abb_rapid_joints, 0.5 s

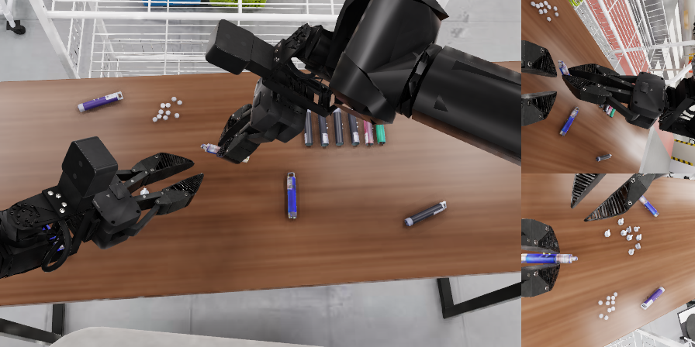R joints -74 -31 93 -84 -54 44 40, 469 -13 111, -7 52 -85, 96 -18 -19, 13. L joints -38 62 -74 -121 58 18 4, 419 33 149, 48 -72 -50, -82 -57 4, 19. Camera 145 -10 901, 34 -6 -94, -6 -100 5
T_ROB_R: MoveAbsJ [-73.7,-30.7,92.5,-83.7,-54.2,44.1,39.5], vmax, fine, tool0;
T_ROB_R: g_MoveTo 12.7;
T_ROB_L: MoveAbsJ [-38.1,62.4,-73.7,-121.4,57.7,17.8,3.6], vmax, fine, tool0;
T_ROB_L: g_MoveTo 19.1;

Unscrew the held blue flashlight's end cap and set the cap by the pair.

T_ROB_R: MoveAbsJ [-72.7,-35.8,96.9,-81.3,-40.9,17.9,53.0], vmax, fine, tool0;
T_ROB_R: g_MoveTo 0.0;
T_ROB_L: MoveAbsJ [-39.0,59.6,-74.3,-122.0,56.3,20.1,5.7], vmax, fine, tool0;
T_ROB_L: g_MoveTo 19.8;
